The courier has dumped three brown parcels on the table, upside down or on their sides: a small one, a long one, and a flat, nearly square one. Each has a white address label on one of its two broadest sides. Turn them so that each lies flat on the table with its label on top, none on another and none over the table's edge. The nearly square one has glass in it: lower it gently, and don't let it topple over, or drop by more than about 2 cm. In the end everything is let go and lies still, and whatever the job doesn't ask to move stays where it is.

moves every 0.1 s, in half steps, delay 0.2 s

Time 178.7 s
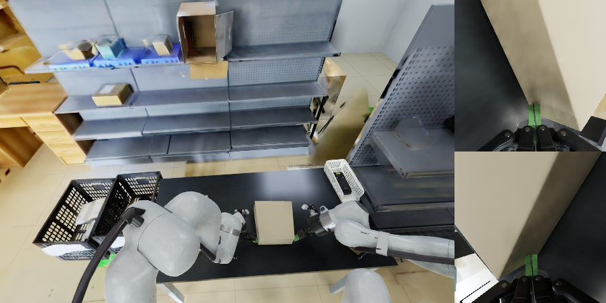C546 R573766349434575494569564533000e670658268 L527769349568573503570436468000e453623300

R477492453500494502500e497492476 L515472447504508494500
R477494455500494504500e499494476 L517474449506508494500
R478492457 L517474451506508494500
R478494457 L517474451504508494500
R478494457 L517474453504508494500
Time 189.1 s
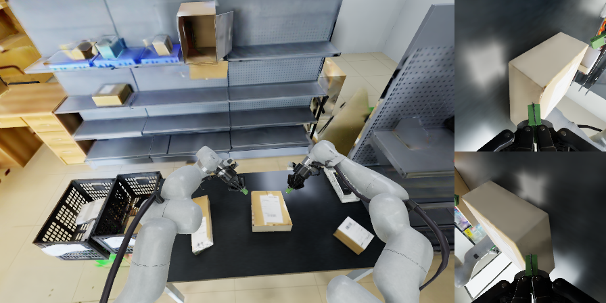C546 R576753412436559451571570492000e638681333 L518749411571557458566425510001e444664334

R523486487494502506500 L463502476496502504500
R523486487494502506500 L463500480
R524486491494502506500 L465494486
R520488495496502506500 L473490489
R512492499 L484490493
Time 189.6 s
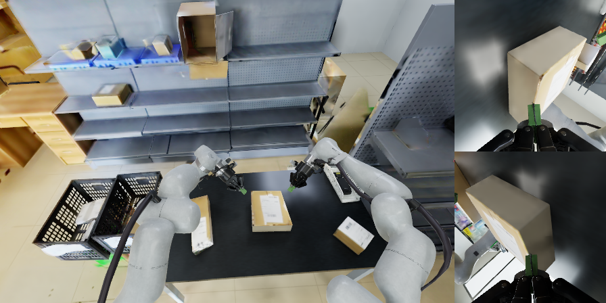C546 R578751410436558449571570491000e639678332 L515750409570557457567427512001e443660333

R502496504 L496494494
R496498504 L504500498
R492500504 L506504500
R494500504 L506506502
R494502504 L506506504
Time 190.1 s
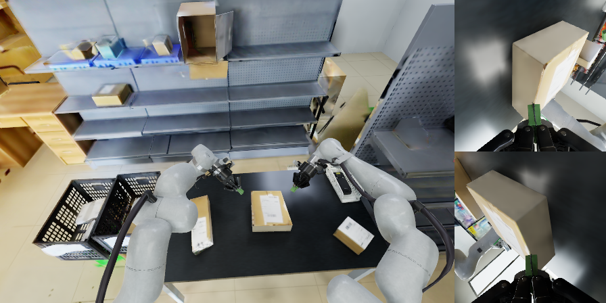C546 R580750410434556450569571490000e640679331 L513748408569557457568427511001e442657332

R496502504 L504506504
R498502504 L504506506
L502506506
L502506506
L502504506
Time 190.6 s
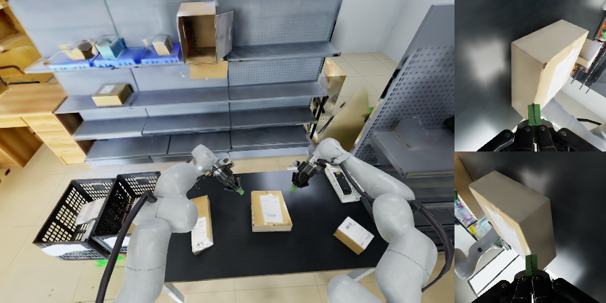C546 R579750410434556449569572490000e640679332 L513748407569557456567427511001e442657332

L502502506
L502502508
L502500508
L502500508
L502500506
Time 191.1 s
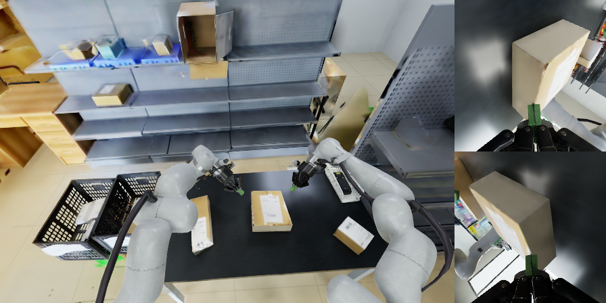C546 R580750410434556450569572490000e640679332 L513748407569557456567427511001e442658332

hold
hold
hold
hold
hold
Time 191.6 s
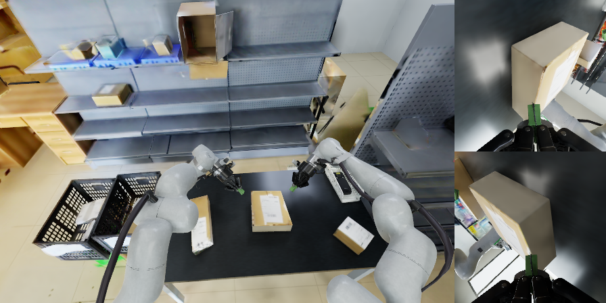C546 R580750410434556450569572490000e640678331 L513748408569557457567427510001e442657332

R509470485509500485540 L491470486507498514540
R515438473519500475540 L482438473513498525540
R524410459526500462540 L476408459520498537540
R535396444531500452540 L469384444525498545540
R542396430531500444540 L462376432527496547540
R544406423531502442540 L456380424527494547540
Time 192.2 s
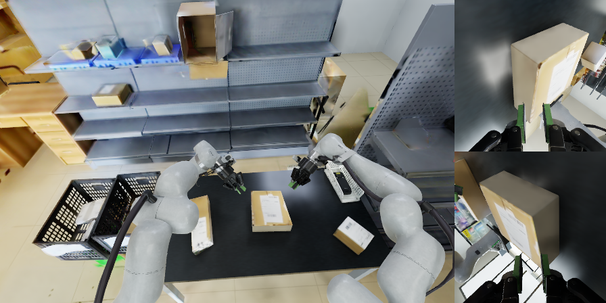C546 R580738410438565456573568498038e643668326 L513740408561569461576435504036e444649326

R536450436521504455536e511372403 L460420434518494533540
R527490450512504467524e506422434 L467460446509494520529
R520520469503506480511 L472494464500494508517
R511534485499506490500 L475516477498494504505
R508532494500508494500 L479520485498494502500
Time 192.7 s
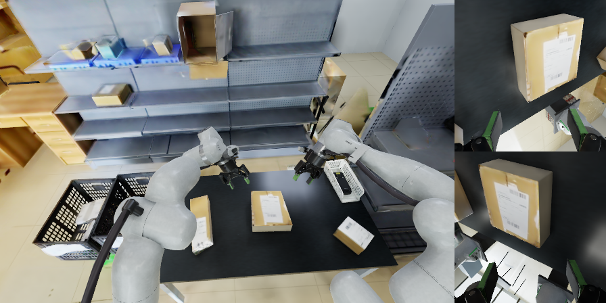C546 R584722401455582465586550508087e645647312 L510723400547583471587450496088e446630312

R508528498500508494500 L483512487
R506520498500506496500 L489502489
R504510498 L495494490
L500488492
L502488494
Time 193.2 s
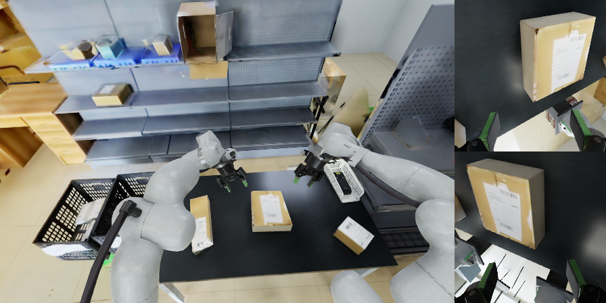C546 R585726401457583466588547505087e646646311 L507727399546584471588452499088e446629310

L502492498
L504498500
L504502502
L504504502
L504504502
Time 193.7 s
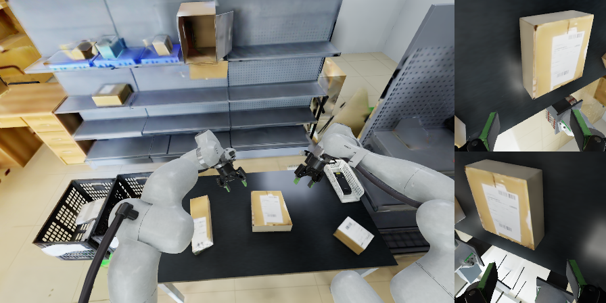C546 R585726401457583466588547504087e646646311 L507725398546584472588452499088e445628309

L504502504
L502502504
L502502504
L500502504
L500502504
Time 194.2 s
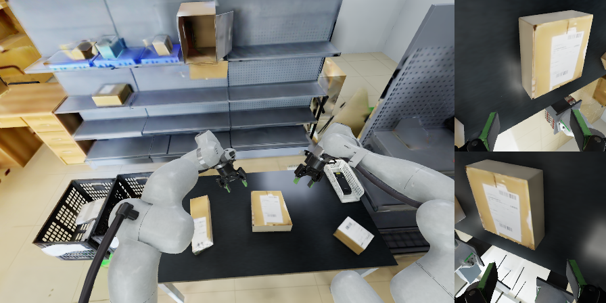C546 R585726401457584466588547505087e646646311 L507725398547584471587451499088e446628309

L502502504
L502502504
L502502504
L502502504
L502500504
L502500504
L502498504
L500498504
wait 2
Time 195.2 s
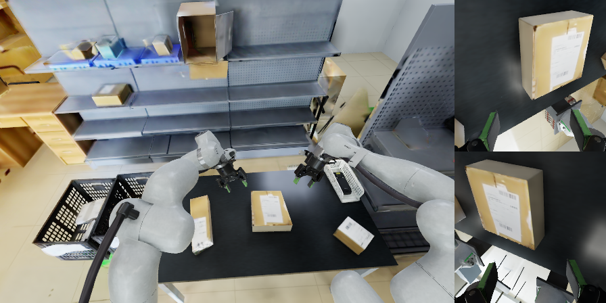C546 R585726401457584466588547505087e646646311 L507725398547584472587451499088e446628309

hold
hold
hold
hold
hold
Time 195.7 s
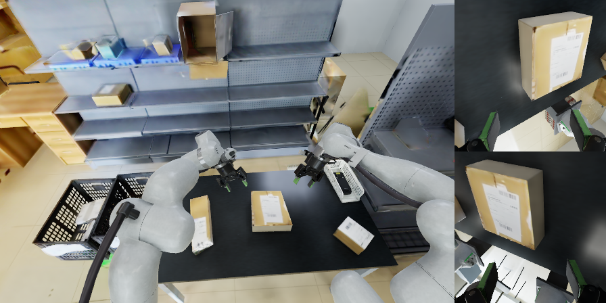C546 R585726401457584466588547505087e646646311 L507725399547584472587451499088e446628309

done
